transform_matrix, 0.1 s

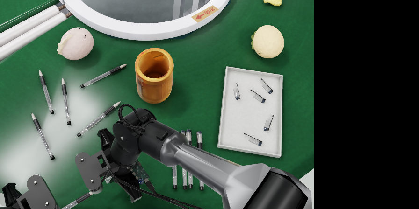R 227 75 67, -12 27 -96, -88 -48 -3, 12. L 135 207 71, 22 -31 -93, 82 57 1, 5. Camera 7 -9 850, 45 -1 -89, 0 -100 2
right matrix: 0.468 -0.876 -0.117 0.227 -0.835 -0.482 0.267 0.075 -0.290 -0.028 -0.957 0.067; gripper: 0.012
left matrix: -0.521 0.824 0.220 0.135 0.764 0.566 -0.309 0.207 -0.380 0.007 -0.925 0.071; gripper: 0.005

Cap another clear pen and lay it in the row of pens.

right matrix: 0.452 -0.880 -0.146 0.221 -0.834 -0.475 0.280 0.078 -0.315 -0.004 -0.949 0.070; gripper: 0.000
left matrix: -0.527 0.823 0.210 0.138 0.762 0.568 -0.312 0.205 -0.376 -0.005 -0.927 0.072; gripper: 0.000
